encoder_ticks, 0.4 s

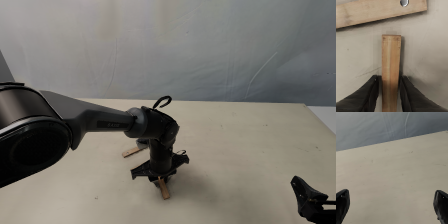R joints -4 0 1 1 22 9, 176 -307 178, 95 -7 -31, -12 -98 -17, 100. L joints -44 124 -82 -1 53 -63, 287 19 12, -1 0 -100, 34 -94 -1, 25. Camera -1 5 507, 78 -1 -63, 1 -100 2
2002,2043,2063,2057,2296,2156,100,1549,3459,1114,2037,2645,1335,25

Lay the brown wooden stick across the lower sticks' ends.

2002,2043,2063,2057,2296,2156,100,1554,3438,1099,2038,2681,1337,0
